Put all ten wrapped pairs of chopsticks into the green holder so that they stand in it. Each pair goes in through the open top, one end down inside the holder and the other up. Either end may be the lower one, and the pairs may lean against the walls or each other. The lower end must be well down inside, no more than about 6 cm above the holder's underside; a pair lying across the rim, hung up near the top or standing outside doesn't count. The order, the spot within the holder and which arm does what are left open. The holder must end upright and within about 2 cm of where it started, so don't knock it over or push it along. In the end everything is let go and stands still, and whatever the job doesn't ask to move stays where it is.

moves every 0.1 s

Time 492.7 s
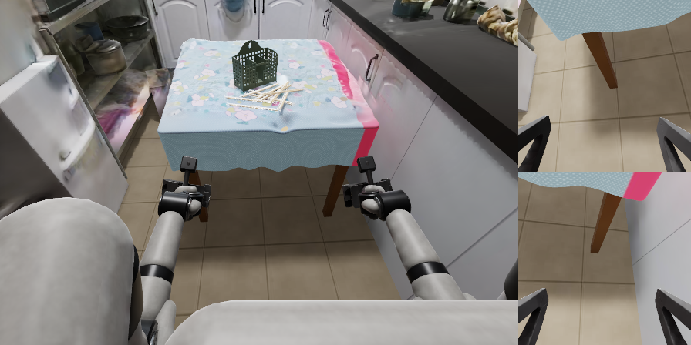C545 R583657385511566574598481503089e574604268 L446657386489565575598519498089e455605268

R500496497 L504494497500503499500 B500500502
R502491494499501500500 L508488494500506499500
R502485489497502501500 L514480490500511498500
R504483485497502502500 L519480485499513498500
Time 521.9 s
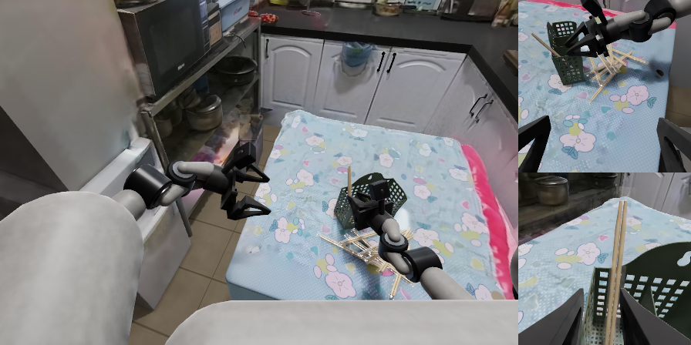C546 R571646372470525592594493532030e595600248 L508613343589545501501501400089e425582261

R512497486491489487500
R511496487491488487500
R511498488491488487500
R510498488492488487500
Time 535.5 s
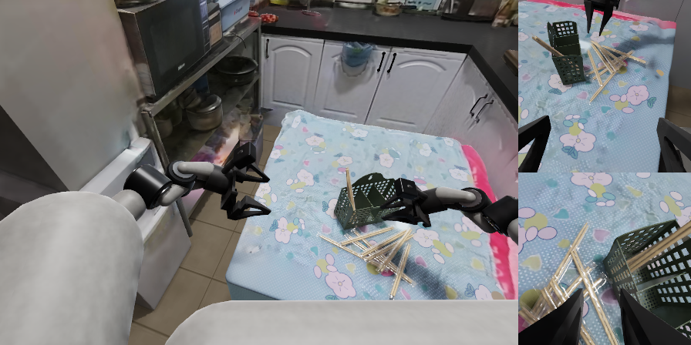C546 R586644354434572521512482598030e614579258 L508613343589545501501501400089e425582261

R507508483502485487500
R506508483502485487500
R506508482502485487500
R505509482502484487500
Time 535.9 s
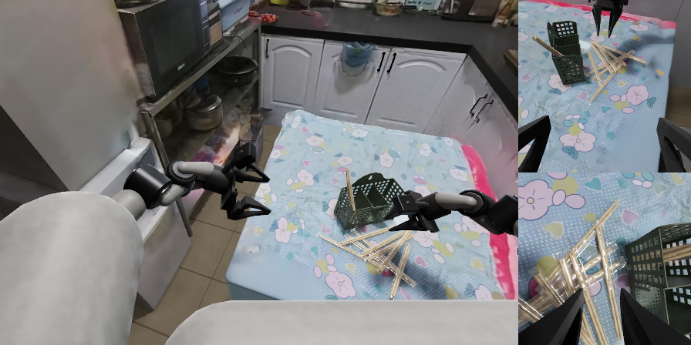C546 R590649347447584510485478596030e616575258 L508613343589545501501501400089e425582261

R505510482502484487500
R504511481502485488500
R504510482502485488500
R505511482502485488500
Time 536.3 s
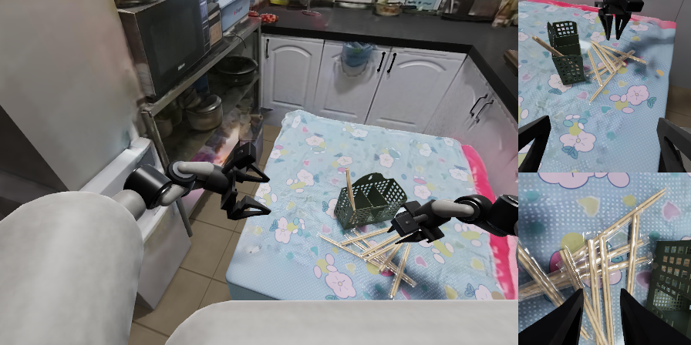C546 R592653339462592503460481590030e618573257 L508613343589545501501501400089e425582261

R504511482502484488500
R504511482502484488500
R504512482502485488500
R504513482502485489500
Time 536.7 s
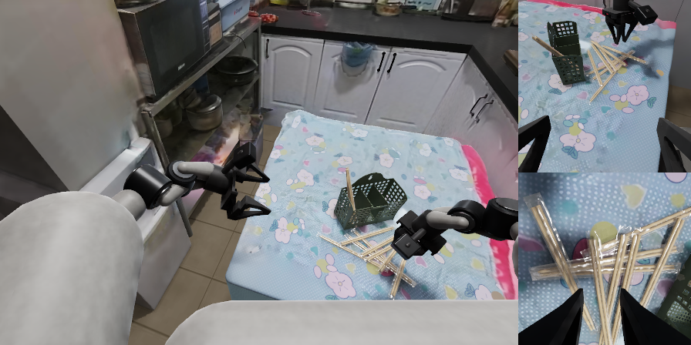C546 R595658333479598500439487578030e619571255 L508613343589545501501501400089e425582261

R503514482502484489500
R503514483501485489500
R502513486501487490500
R501509490501490493500
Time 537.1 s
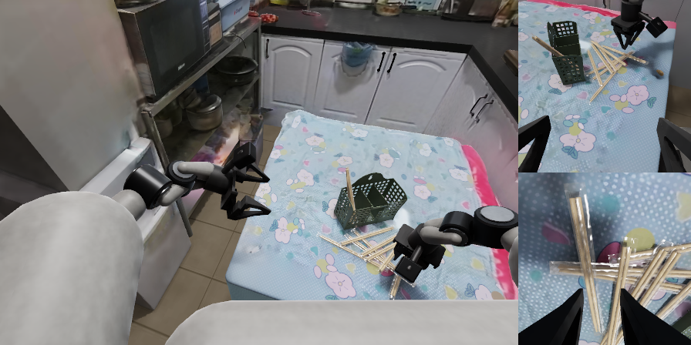C546 R597664327495600499424497565030e619572254 L508613343589545501501501400089e425582261

R499508492501494497500
R499508493501497499500
R500508493
R499506494500498500500
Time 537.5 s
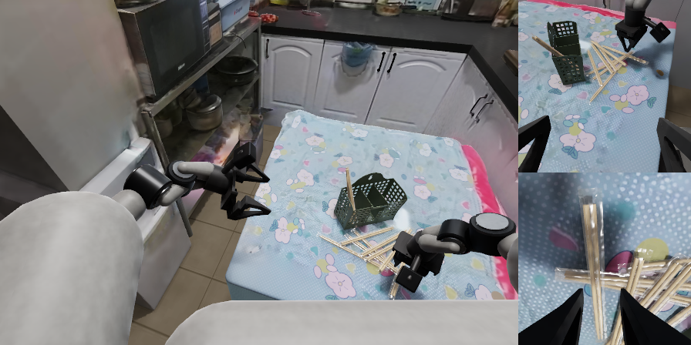C546 R598667325498600500422499562030e619573253 L508613343589545501501501400089e425582261

R499506495
R499506494500498500500
R499507493499498499500
R499505495
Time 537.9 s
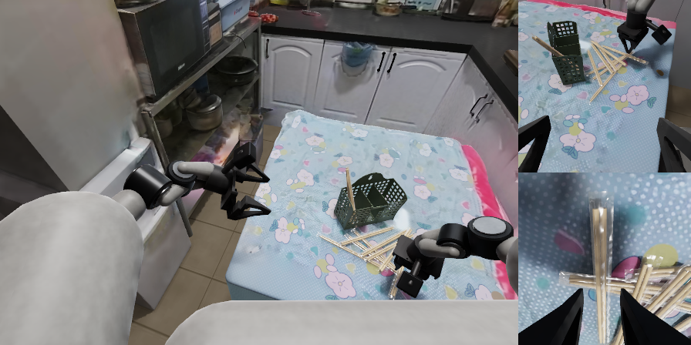C546 R599669324500600500420500560030e619573252 L508613343589545501501501400089e425582261

R499502497
hold
hold
hold
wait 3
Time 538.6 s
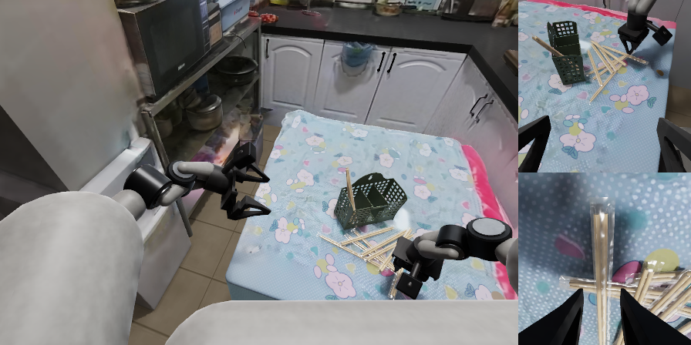C546 R598670323500600500420500560030e619574252 L508613343589545501501501400089e425582261

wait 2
R499506499
R498512498
R497513498501500502500
R496506500
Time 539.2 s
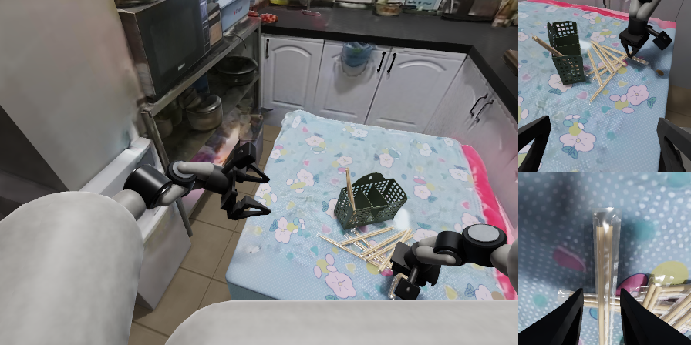C546 R598674322499600500420500560030e617576252 L508613343589545501501501400089e425582261

R499504501
R499505501
R499507501
R498507501
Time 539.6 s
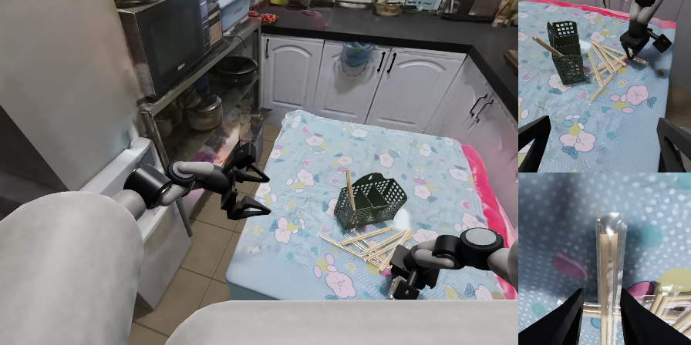C546 R598677321499600499420500560030e616578252 L508613343589545501501501400089e425582261

R498504502
R498501504
R499501505
R499501503500500500495
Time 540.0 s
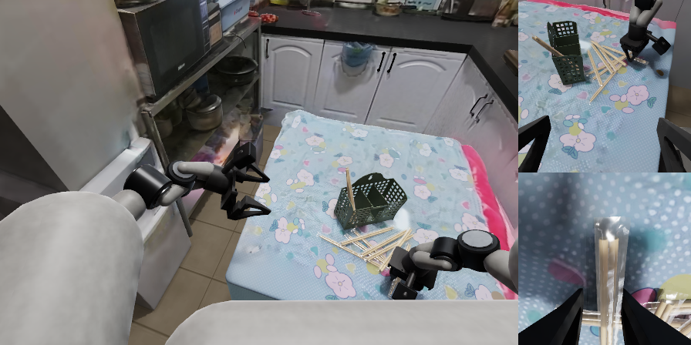C546 R598679321499600499420500560030e615579252 L508613343589545501501501400089e425582261

R498499503500500500495
R499498503501500500490
R499498503501500500490
R500498502501500500490
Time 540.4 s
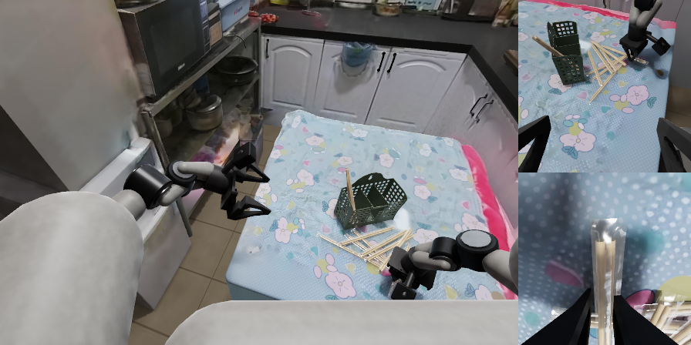C546 R598679321499600499420500560015e615580252 L508613343589545501501501400089e425582261

R500498502500500500492
R500498502500500500493
R500498502501500500495
R500498501500500500495
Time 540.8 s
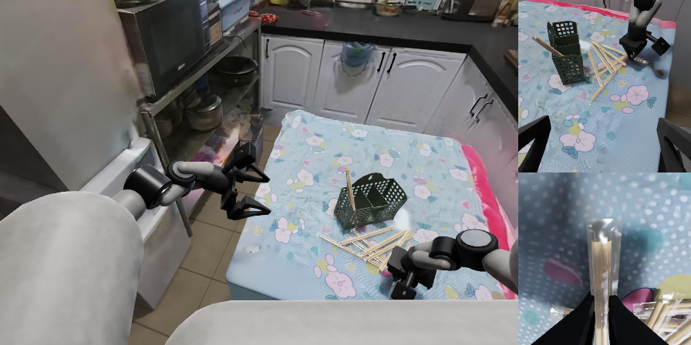C546 R598679321499600499420499560010e615580252 L508613343589545501501501400089e425582261

R500499500500500500495
R500499500500500500505
hold
hold
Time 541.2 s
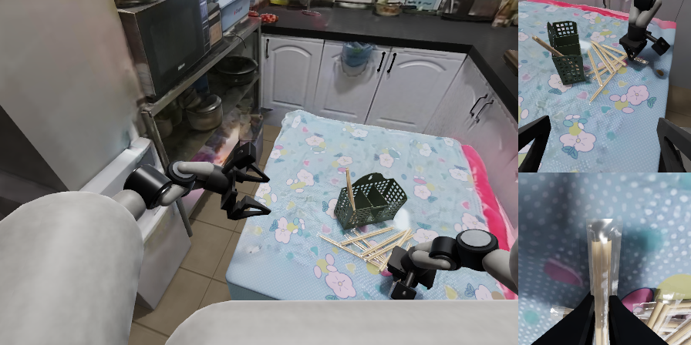C546 R598679321499600499420499560010e615579252 L508613343589545501501501400089e425582261

hold
R500491501
R500482500
R494473505501505503500
R492471508500509506500
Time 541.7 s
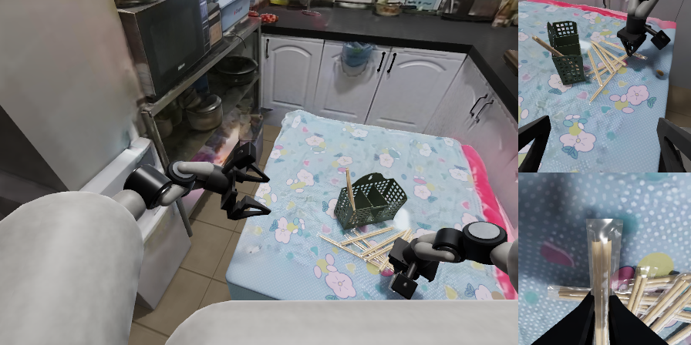C546 R596671324495600501423495563010e618575252 L508613343589545501501501400089e425582261

R484474509500512509500
R482476513500515510500
R480477516500515511500
R480478517500515512500
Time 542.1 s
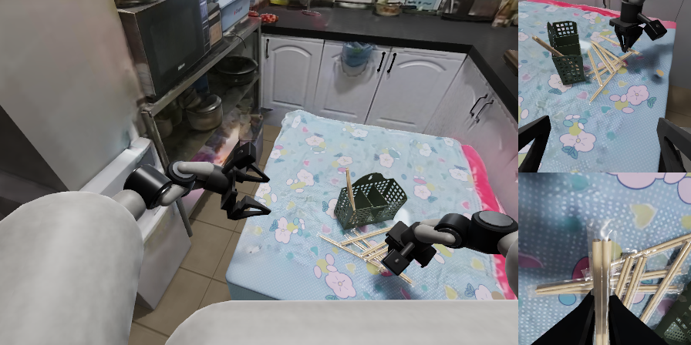C546 R589661331481598504439485578010e619573252 L508613343589545501501501400089e425582261

R480477520501515512500
R480477521501515512500
R480477522501515512500
R480476523501516512500
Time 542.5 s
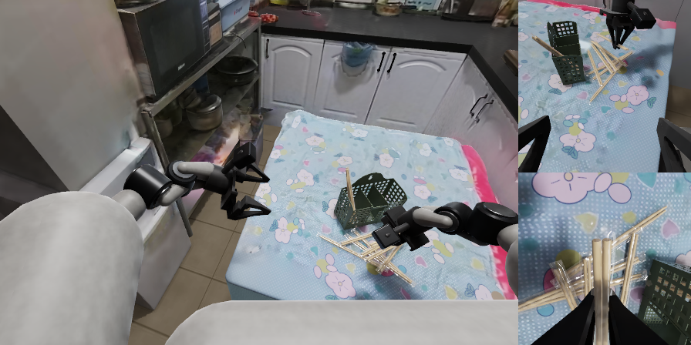C546 R582653339467594511461476589010e619574252 L508613343589545501501501400089e425582261

R481475524501516513500
R482474525501516513500
R484474525501516513500
R485472525502515513500
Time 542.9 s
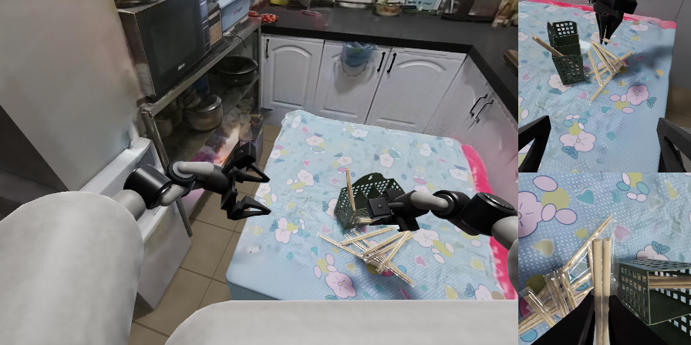C546 R576645347457588519484471595010e617577252 L508613343589545501501501400089e425582261

R488472526502516513500
R488473526502516513500
R489473526502516513500
R490472526502516513500
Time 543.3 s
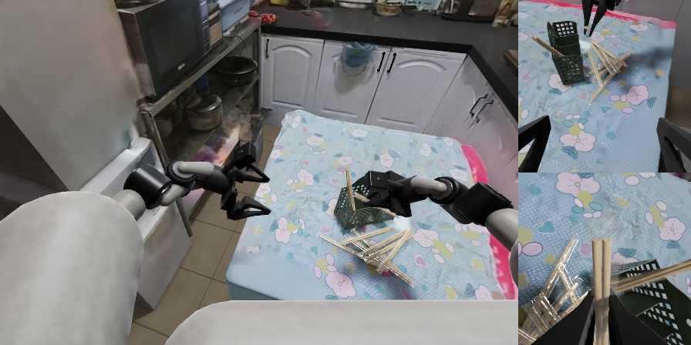C546 R573635358448579533515471594010e614582253 L508613343589545501501501400089e425582261

R493472525503516513500
R494472525503516513500
R495474523502516513500
R495474523502516513500
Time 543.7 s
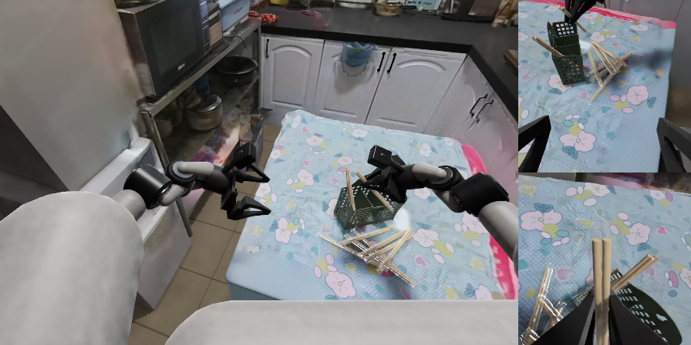C546 R571626367445569547541474587010e609587254 L508613343589545501501501400089e425582261

R497474523503516513500
R498475522503516513500
R498478521502516513500
R498480520502516514500
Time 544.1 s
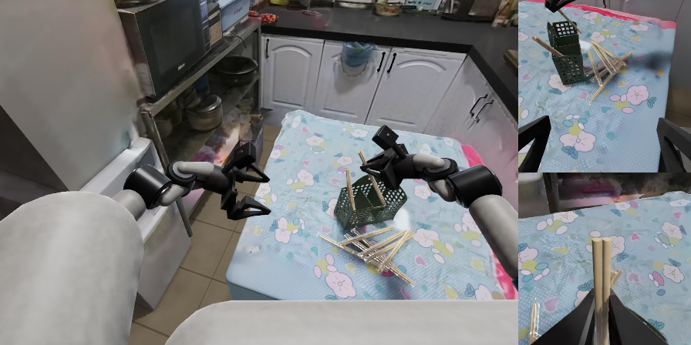C546 R571619375447559561564481574010e603592256 L508613343589545501501501400089e425582261

R500482519503516514500
R500484519502516513500
R500489517502516513500
R502491517502516513500
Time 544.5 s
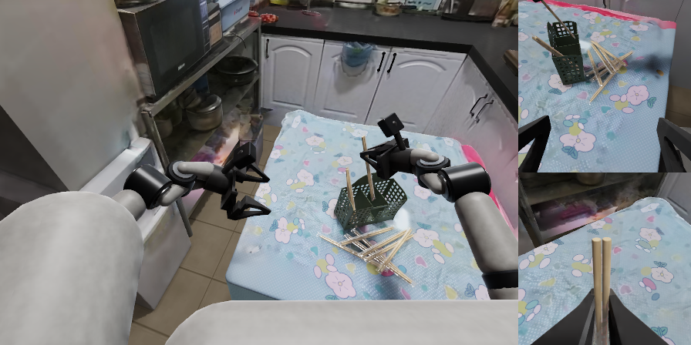C546 R572614383453548574582492557010e594599259 L508613343589545501501501400089e425582261

R504504513501515513500
R505515510501515513500
R504527503501509508500
R501535496500503504500
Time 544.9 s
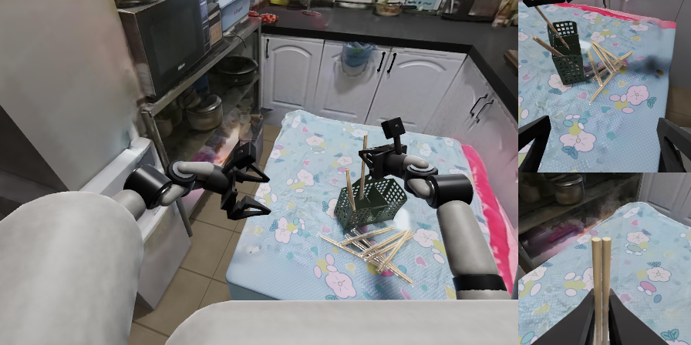C546 R573619386459540582590502544010e585604259 L508613343589545501501501400089e425582261

R502538492
R502533491
R502525493
R501521494
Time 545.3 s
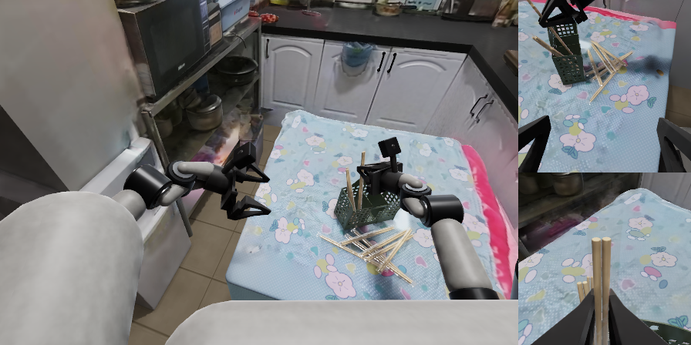C546 R574631384459540582590503543010e584605256 L508613343589545501501501400089e425582261

R501516495
R501515495
R500513495
R499512496
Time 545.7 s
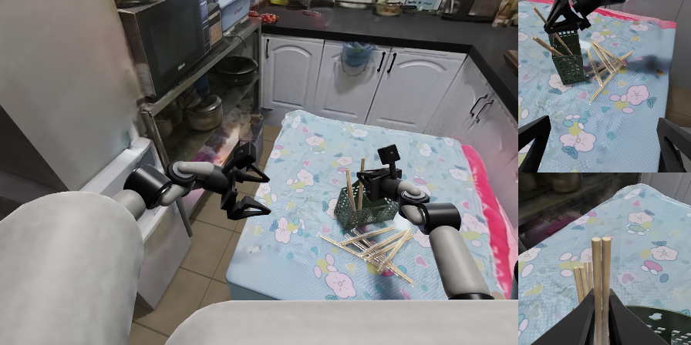C546 R575635383460540582590502543010e584605255 L508613343589545501501501400089e425582261

R499511496
R500510496
R500510496
R499509496
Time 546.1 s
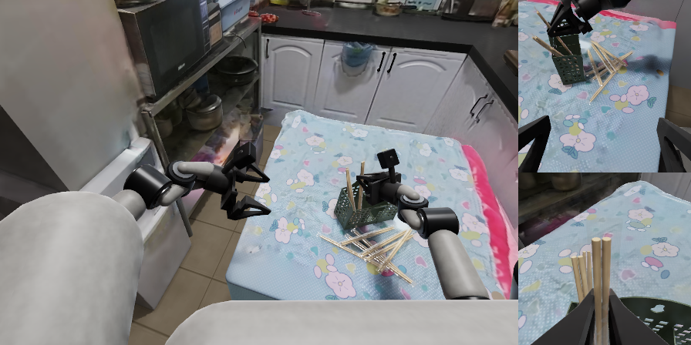C546 R576638382460540582590502543010e583606254 L508613343589545501501501400089e425582261

R499507497499500500514
R498505498499500500512
R499503499499500500508
R499503499
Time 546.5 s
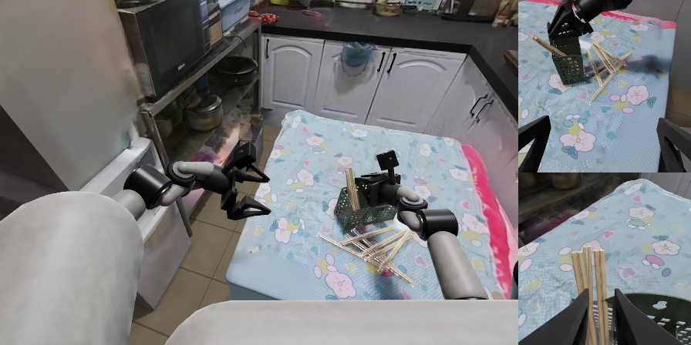C546 R576638381460541582590502543021e583606254 L508613343589545501501501400089e425582261

R499502499
R499502499
hold
hold
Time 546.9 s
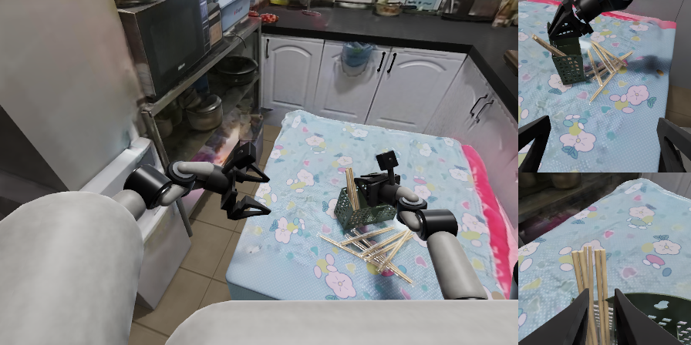C546 R575639381460541582590503543021e583606254 L508613343589545501501501400089e425582261

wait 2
R504499490500498499506
R509498480500497497506
R511498477499491493500
R511498480498486489500
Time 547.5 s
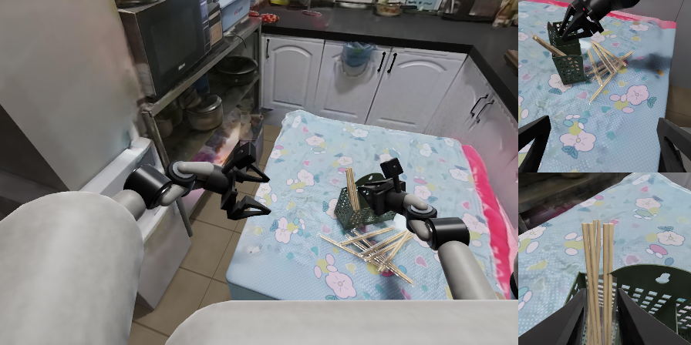C546 R578641374456545578587499550026e587605249 L508613343589545501501501400089e425582261

R510497484499484487500
R510497486499484486500
R509502485498484487500
R509503486498484487500
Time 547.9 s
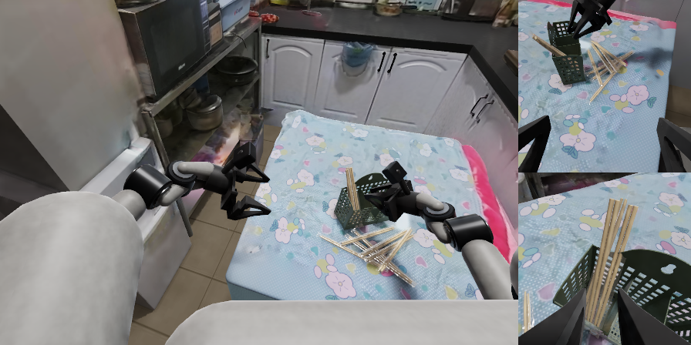C546 R580641368448555566572486568026e597599248 L508613343589545501501501400089e425582261

R510504487498484487500
R511506487498484487500
R510506488498484487500
R509505489499484487500
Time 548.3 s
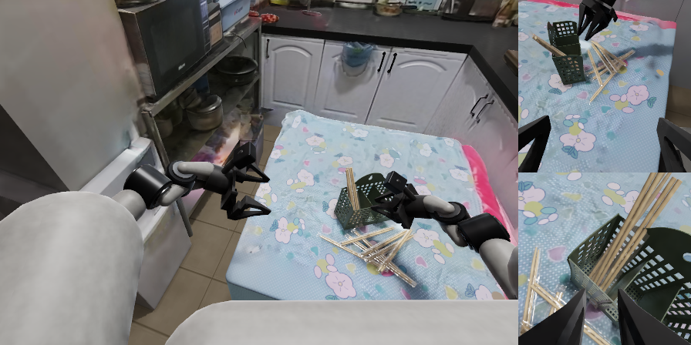C546 R583645363445564554555479581026e604594248 L508613343589545501501501400089e425582261

R510505490499484487500
R510506489498484487500
R510505490498484487500
R510505490498483487500
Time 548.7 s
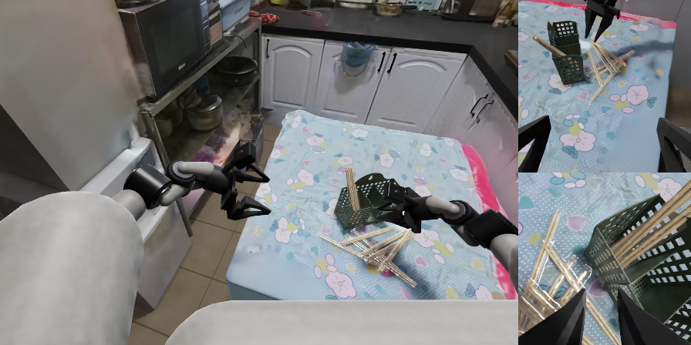C546 R587650357447576538527473592026e609588251 L508613343589545501501501400089e425582261

R510505490498484487500
R511505491498484487500
R510505491499484487500
R511505491499484487500
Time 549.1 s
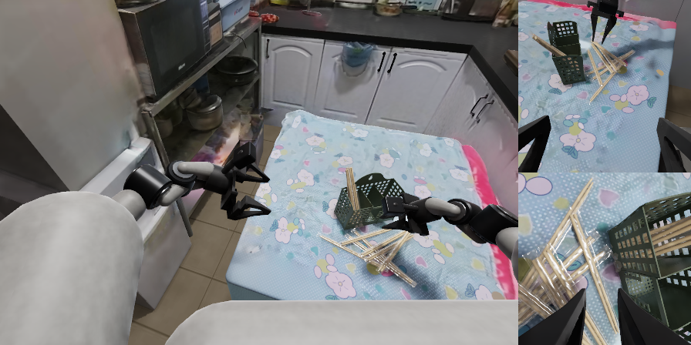C546 R589654352453585526504473596026e612583253 L508613343589545501501501400089e425582261

R510505491498484487500
R511506491498484487500
R511505493499484487500
R511506492498485487500
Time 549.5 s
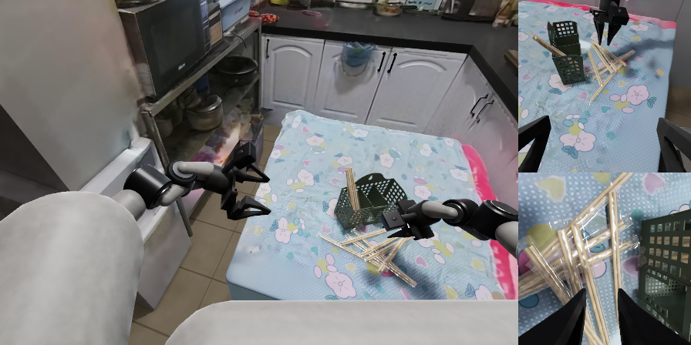C546 R593659347466593513474478594026e614580257 L508613343589545501501501400089e425582261

R510506492498484487500
R510506493499484487500
R510506493499485487500
R509507493498485487500
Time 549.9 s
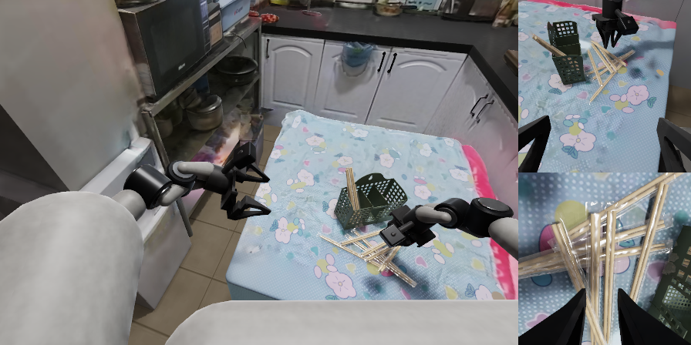C546 R596664342482598504450487586026e614578260 L508613343589545501501501400089e425582261

R509509494498484487500
R508508496498485489500
R504503500499491494500
R502502501500496497500
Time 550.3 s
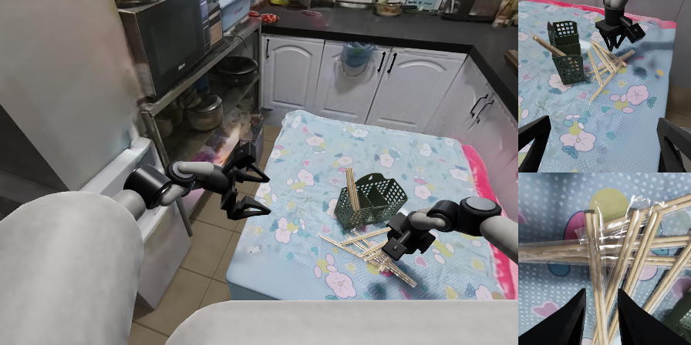C546 R599668340494600500436497576026e613578262 L508613343589545501501501400089e425582261

R504503501501497497500
R502505499500497498500
R500504499500498499500
R500503500501498499500
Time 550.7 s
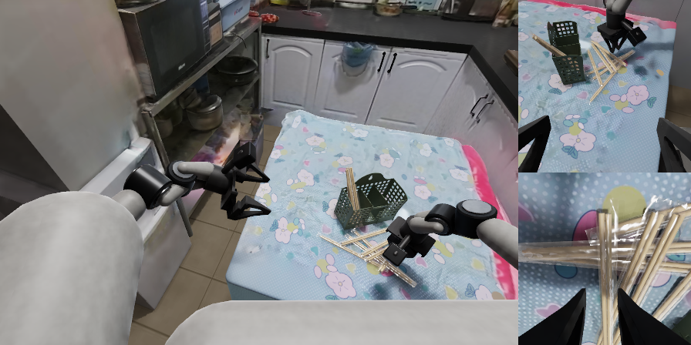C546 R600671338498600499433500574026e612579262 L508613343589545501501501400089e425582261

R501502501501497499500
R501504499500497499500
R500502501
R499497504
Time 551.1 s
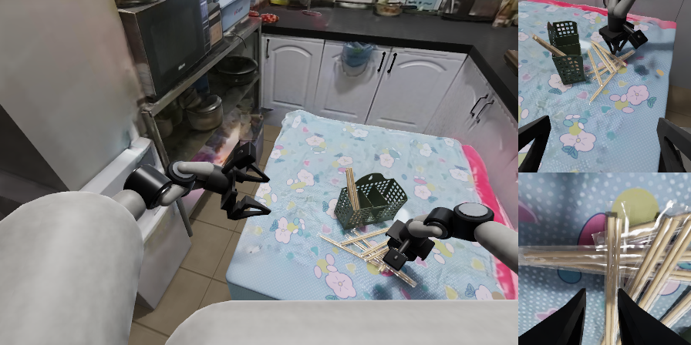C546 R600673337499600498431501573026e612580262 L508613343589545501501501400089e425582261

R499495505
R500496504
R500496504
R500496504
R500496503
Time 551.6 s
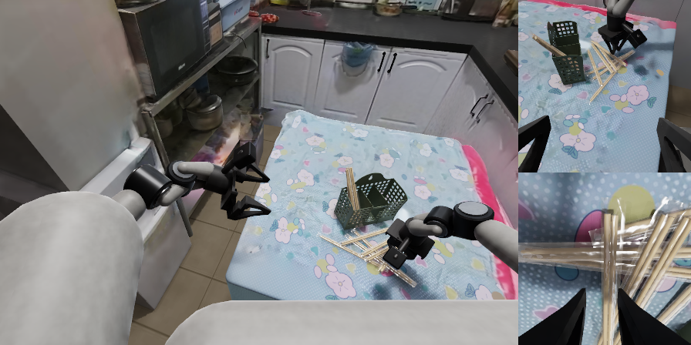C546 R600672338499600499431501572026e612579263 L508613343589545501501501400089e425582261

R500498502
hold
hold
hold
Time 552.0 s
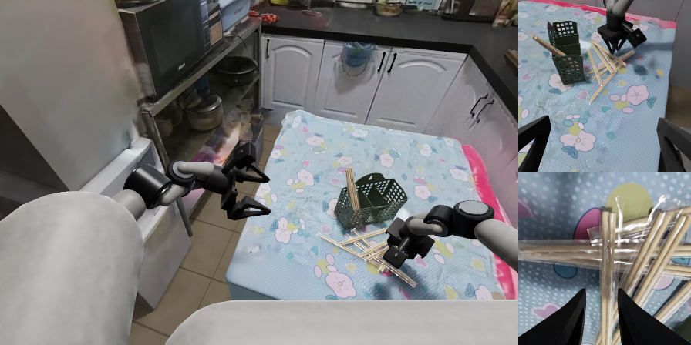C546 R600672338499600499431500572026e612579263 L508613343589545501501501400089e425582261

hold
R500502499
R499505499501501500500
R499505499
R499506499
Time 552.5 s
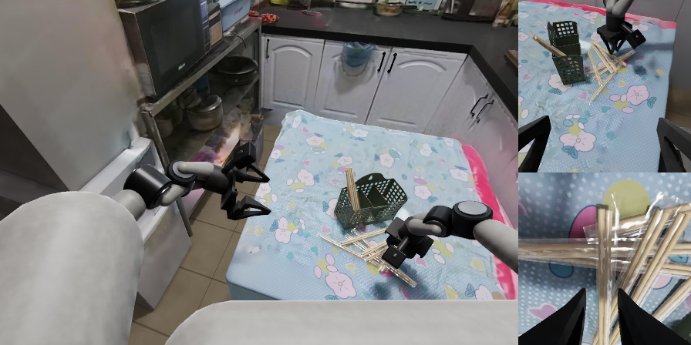C546 R600673339499600501431499572026e611580263 L508613343589545501501501400089e425582261

R499508498
R500506498
R498506498
R499507498
